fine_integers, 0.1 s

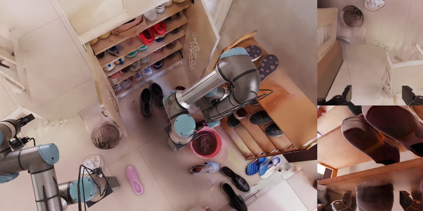R -31 -764 617, -42 -74 -52, 87 -49 -1, 84. L 379 356 986, 47 -1 -88, 2 100 0, 87. Camera -148 -45 1979, 25 -16 -95, -53 -85 0
-3103,-76350,61650,20482,12037,-11633,8359,37934,35632,98588,326,26542,-27,8689

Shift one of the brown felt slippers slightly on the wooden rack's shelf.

-3700,-77988,61044,20747,11796,-12131,8725,37934,35631,98588,327,26542,-27,8701
